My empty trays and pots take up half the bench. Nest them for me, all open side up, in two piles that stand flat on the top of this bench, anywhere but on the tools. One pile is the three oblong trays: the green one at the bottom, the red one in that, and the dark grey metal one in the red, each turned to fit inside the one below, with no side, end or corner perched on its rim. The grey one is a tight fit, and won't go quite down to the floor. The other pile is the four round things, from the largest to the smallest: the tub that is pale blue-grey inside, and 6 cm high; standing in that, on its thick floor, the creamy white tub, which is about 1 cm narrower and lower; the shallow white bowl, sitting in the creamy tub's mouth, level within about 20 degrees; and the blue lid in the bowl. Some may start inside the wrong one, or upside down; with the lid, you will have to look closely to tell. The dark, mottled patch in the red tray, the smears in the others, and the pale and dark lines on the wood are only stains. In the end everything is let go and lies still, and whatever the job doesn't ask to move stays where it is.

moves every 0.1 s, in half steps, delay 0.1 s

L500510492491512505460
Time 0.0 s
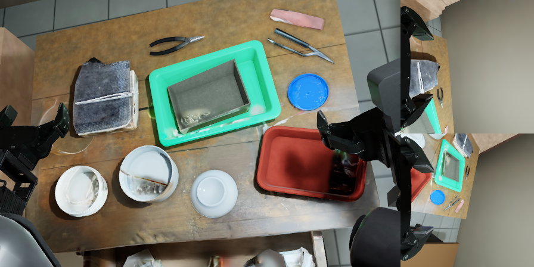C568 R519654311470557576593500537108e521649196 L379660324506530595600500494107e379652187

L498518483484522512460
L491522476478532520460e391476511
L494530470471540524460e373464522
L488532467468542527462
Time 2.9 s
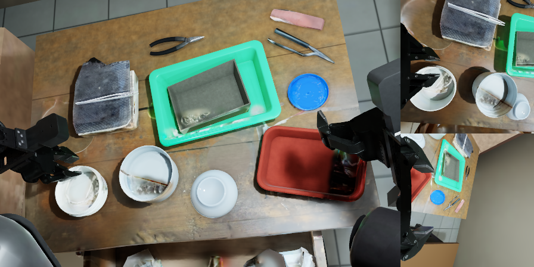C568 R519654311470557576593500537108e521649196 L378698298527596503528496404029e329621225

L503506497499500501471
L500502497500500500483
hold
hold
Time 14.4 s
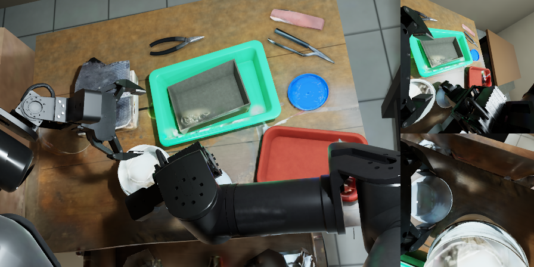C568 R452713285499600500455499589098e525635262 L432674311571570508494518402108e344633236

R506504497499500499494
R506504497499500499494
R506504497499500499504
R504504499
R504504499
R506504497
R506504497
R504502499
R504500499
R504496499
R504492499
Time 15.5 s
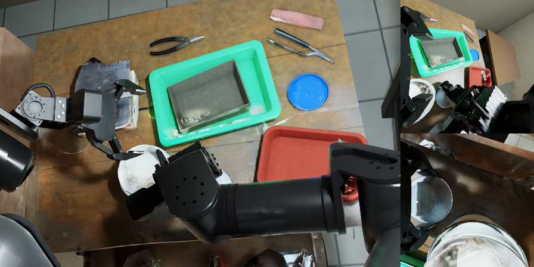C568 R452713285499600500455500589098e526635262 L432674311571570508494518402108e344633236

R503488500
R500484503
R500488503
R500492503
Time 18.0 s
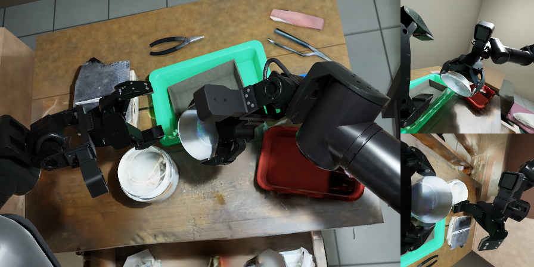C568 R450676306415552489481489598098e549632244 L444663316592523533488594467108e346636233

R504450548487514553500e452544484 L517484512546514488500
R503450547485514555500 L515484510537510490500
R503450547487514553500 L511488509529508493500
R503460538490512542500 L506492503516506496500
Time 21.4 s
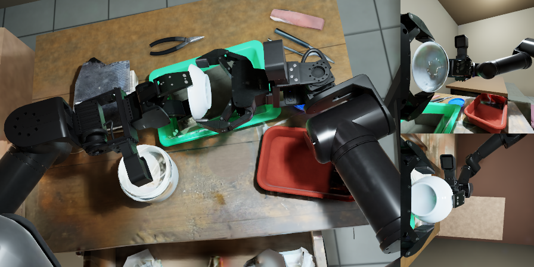C568 R451660319400496499499497600106e534642243 L462660322596503528496600502100e360638244

R531502501 L472502490500500503490
R558504501 L445504482501500507490
R567522514486514488460 L439520475503502527490
R559534522472528479460 L447528467504506545490
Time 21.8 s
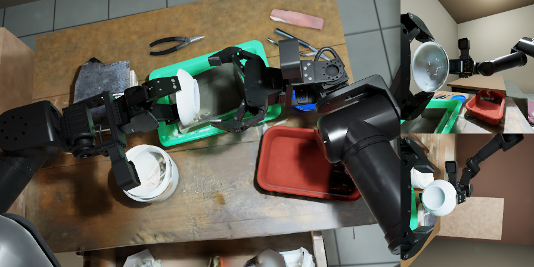C568 R457660320400496500500499600104e537641241 L455661319596509528490599503100e355637242

R540538520468532475460 L455526466507508551490
R525540518466534475460 L457526469508508553490
R518538516466534475460 L462524467506508554490
R518538516466532472461 L462526467505506553490
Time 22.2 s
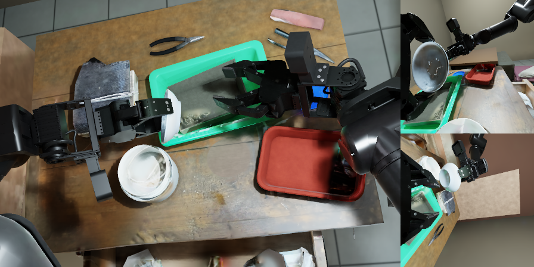C568 R465669326404517524527520594047e548637235 L445669313587544524453588507100e345631240

R518536519467532473476 L461524470507506551490
R519532521468534475489e502500496 L461528470505508553490
R519534521466534475500e487510504 L461526470505508553490
R515530522467534476500 L462526467508508553490
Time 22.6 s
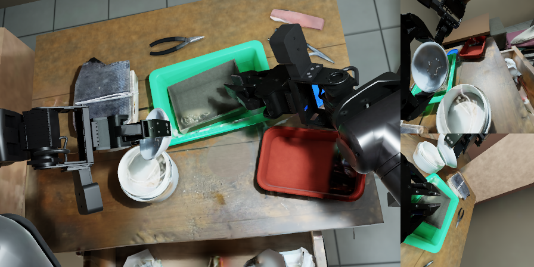C568 R469678330419544539555535576016e551635234 L436675306563574523423562512100e341627241

R515526527468534475500 L462526467506508554490
R515526527468534475500 L463528469505508553490
R513524529470534476500 L467526470505508550490
R515524527470532479500 L466526469504508548490
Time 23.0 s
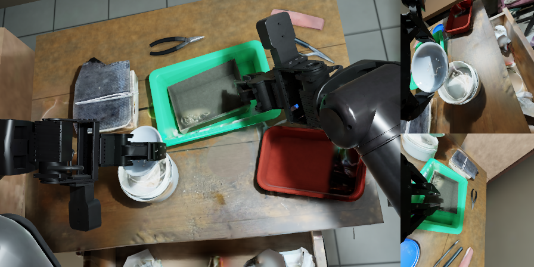C568 R473686334442569543579537549016e543638239 L427682300530592524405527518100e343626244

R510518526477526484500 L475520476503508538490
R508512523482522487500 L482516481503506530490
R502504511490512495500 L490508490502502514490
R498496507
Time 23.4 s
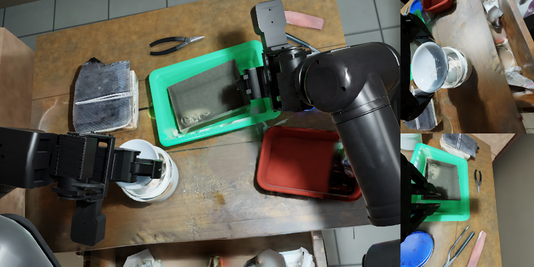C568 R476691338458582540590533528016e531642247 L422686295507597525403501523100e346627247

R503500503
hold
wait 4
L500512500
L500524500
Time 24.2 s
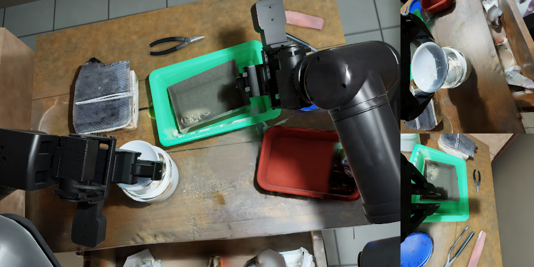C568 R475691338458582540590533527016e530642247 L422686295507596526403501523100e346627247

L499530499
L502528496
L502520496
L502514496
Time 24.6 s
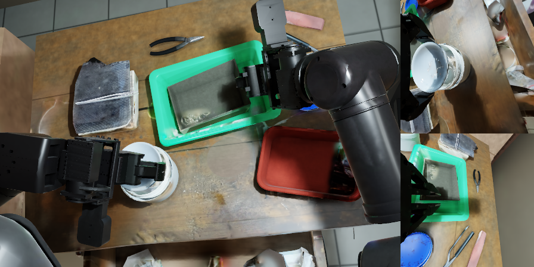C568 R476691338458582540590533527016e530642247 L421691295506596526402501522100e346628246

L501508499500500500514
L503506497500500500507
L503504497500500500506
L503502497
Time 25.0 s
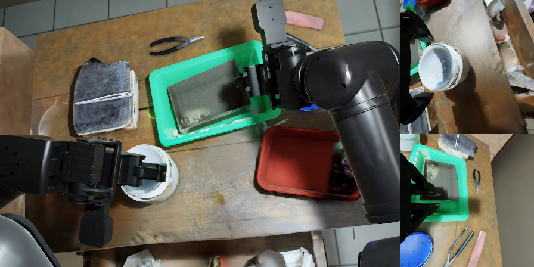C568 R476691338458582540590533527016e530642247 L421692295506596526402500522105e347629245

L503502497
L503502497
hold
hold
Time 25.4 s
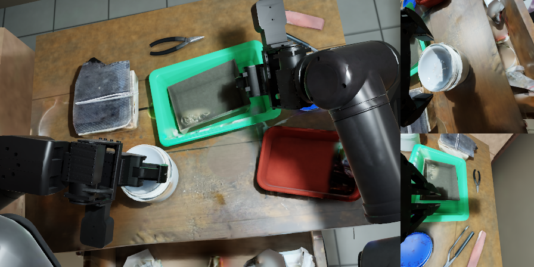C568 R476691338458582540590533527016e530642247 L421692295506596526402501522106e347629245

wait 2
R494514508 L518482499502500496460
R487528518 L538462500503498492460
R482534516 L575462501506496486460
R478532515 L600470502511496482460
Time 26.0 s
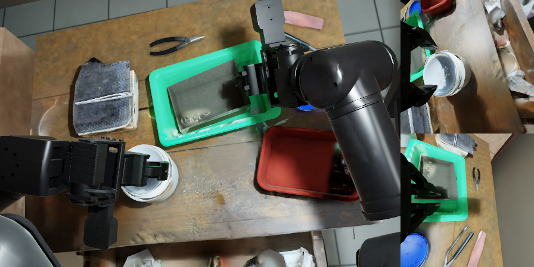C568 R475694341458582540591533527016e529642249 L427688295510596528402504521073e349630246

R480528511 L615482497511496479462
R483522508 L616492496511496479474
R488516505 L616506493509496481489
R490510504 L615516494508496479500
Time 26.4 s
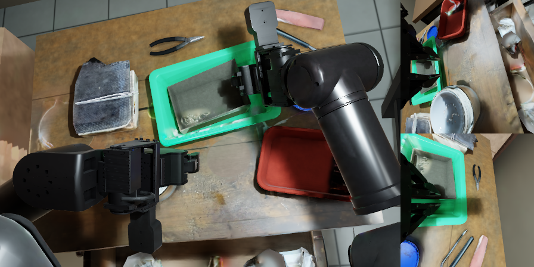C568 R472700343458582540591533527016e527642251 L450685296522590537403516518030e361637247

R493506501500498500484 L608526493506496480500
R493502501500498500484 L599532492506496483500
R497500500500500500493 L580530492505498487500
L560526494505498490500
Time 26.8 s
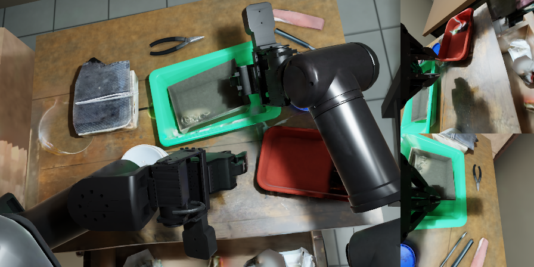C568 R471701344458582540590533528003e526642251 L472689296533584543405528517029e373643245

L530514500
L509506495
hold
hold
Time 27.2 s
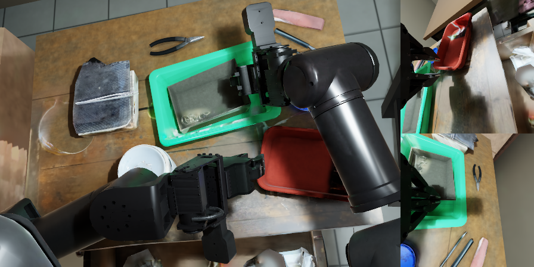C568 R471701344458582540590533527003e526642252 L478692295535582545406531516029e378645244

R500472500 L505514506
R500444500 L511530512
R496406520505504506498 L514538515
R497384535511508509498 L514536517
R499380555516516515498 L509528516
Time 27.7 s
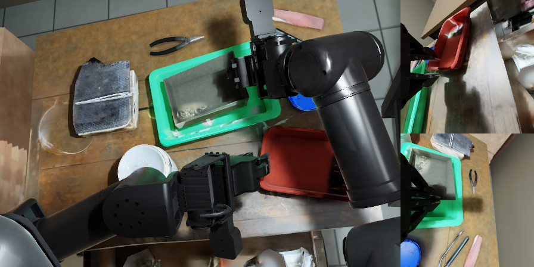C568 R471689345458581541591533526003e525641252 L480697297535582545406531516029e381645244

R502386569521524519498e500494511 L506522516
R503394571522524521498e504494510 L505514512e505490517
R506400565522522518498 L503510509e501490518
R501416554518518513498 L501504507501502501472
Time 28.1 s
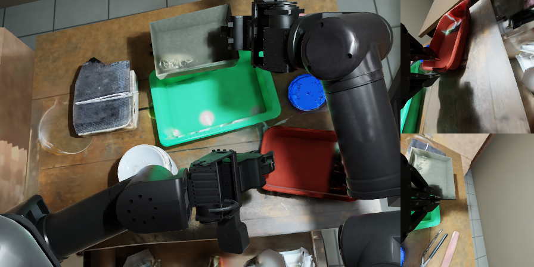C568 R472667357457569558589542516003e524641255 L482701300535582545406531516029e383644246

R498432542514514512498 L498504504500500500472
R499462523507508507498 L500500503500500500484
R500482508e508494503
R497492503e513494502
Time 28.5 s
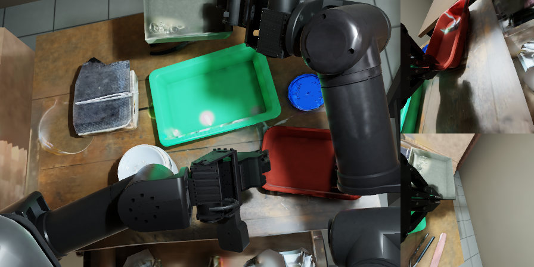C568 R472657364458562566588546512003e521641256 L482702300535582545406531516004e383644247

hold
hold
R499496501
hold
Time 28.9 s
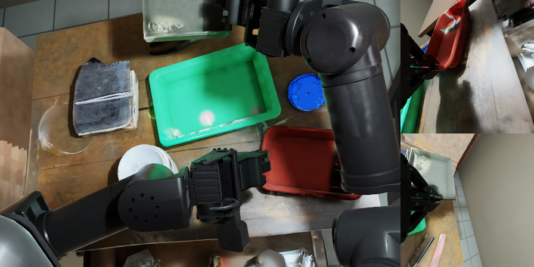C568 R472656364458562567588546512003e522640256 L482702300535582545406531516004e383644247

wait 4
L496468504
L493436507
L463412534501490499497
L434410553501484499497
L408442572503478497497
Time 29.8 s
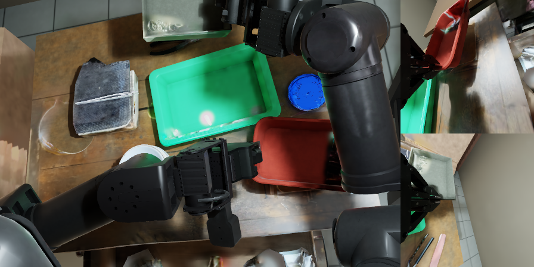C568 R471656364458562567588546512003e522640256 L477690303532583545405530512004e379642249

L398472578504476499497
L390492578501474501497e439476505
L391490579501474499497e443474506
L389490581503476500497
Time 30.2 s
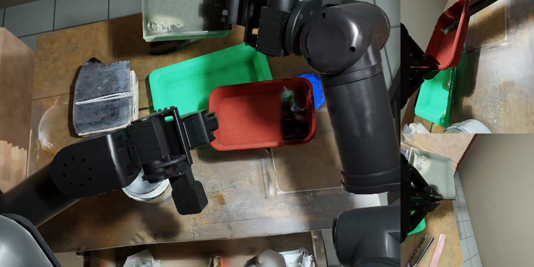C568 R471656364458562567588546512003e522640256 L456685318525583551405531496004e367638250

L391492577500476500497
L416504562500480500497
L434518550503484500497
L467516523500492500497
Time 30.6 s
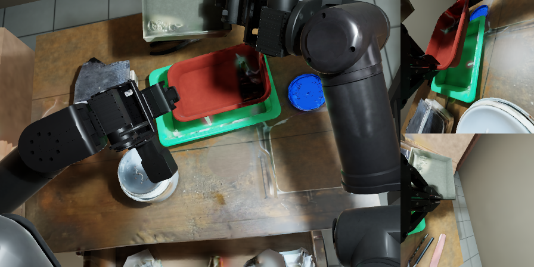C568 R471656364458562567588546512003e522640256 L437685332517582554407531483004e360634250

L484506506
hold
hold
hold
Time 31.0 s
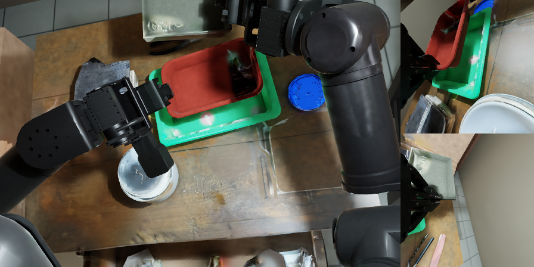C568 R471656364458562567588546512003e522640256 L434686334516583554407531480004e359634250

L499520499
L500540497501502501497
L500550494
L503548494
L500538497
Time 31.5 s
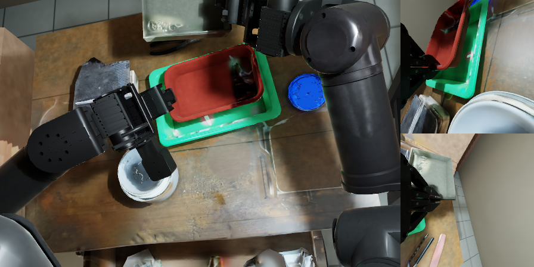C568 R471656364458562567588546512003e522640256 L434693334516582555407530481004e360635249

L502532496
L501522499
L503516497
L501508499500500500514
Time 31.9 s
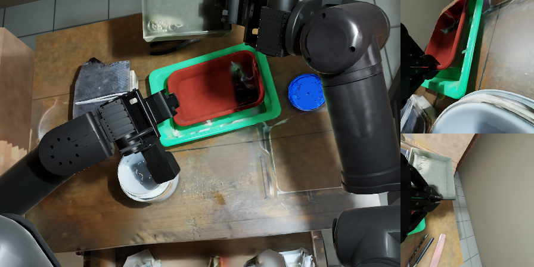C568 R471656364458562567588546512003e522640256 L434698334516582555407530481004e361636249

L501506499500500500514
L501502499500500500511
hold
hold
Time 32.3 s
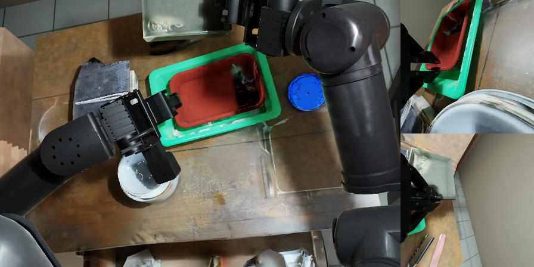C568 R471656364458562567588546512003e522640256 L434699334515582555407530481016e361636249

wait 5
L498474489
L494446476
R505524485496496496498 L451444477495482486540
R510548469490492493498e526498490 L412454478488466473540
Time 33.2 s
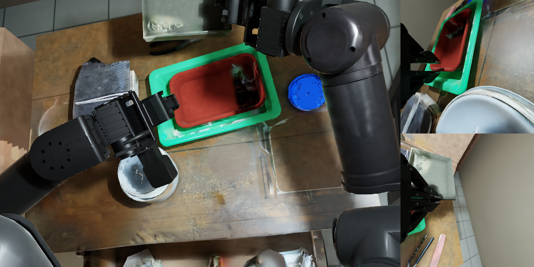C568 R472657364458562566588546512003e523640256 L433692330516583554408532479022e357636246

R513580450482488487498e530500483 L383468477486458470540
R518600440479486484498 L382470476487456468540
R517604436479486484498 L382474476484454468540
R518602437479486484498 L383474474484456468536
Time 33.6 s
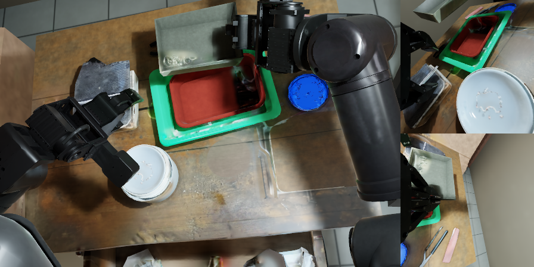C568 R474672355459572555591540515003e528640253 L411686325519584550428547449079e343633233

R512582448482488487498 L382472476487456468521
R511564459486492488498 L379472476486456470509
R506532478492494494498 L383472477486456470500
R502514490 L386472480487458471500
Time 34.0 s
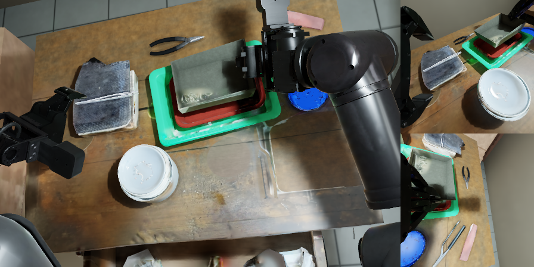C568 R477686345462581544593533518003e530640251 L388680320525585547461553425108e332626219

L407480482488466478500
L424484486492474486500
Re511496498 L461490493497488491500
Re511496498 L483496499
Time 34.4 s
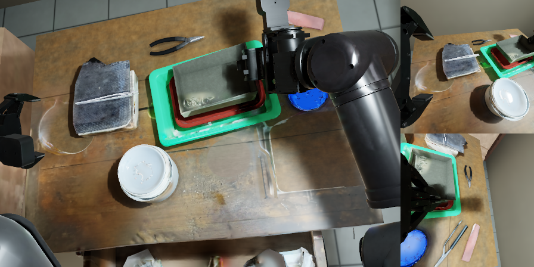C568 R477687345462582543592533518003e531640252 L372676316528584546487551415107e325619211

R504502499
hold
hold
hold
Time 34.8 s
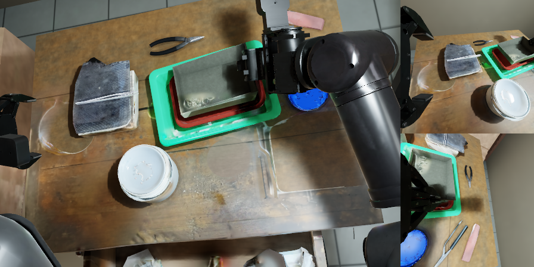C568 R477687345462582543593533518003e532639252 L370676316528584546488551415107e325619210

hold
hold
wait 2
R499516501501500501498
R497530503503498503498
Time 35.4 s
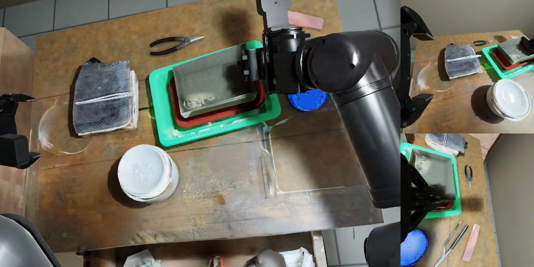C568 R477688345462582543592533518003e532639252 L370676316528584546488551415107e325618210

R499536499
R500530497
R500520497
R501516499
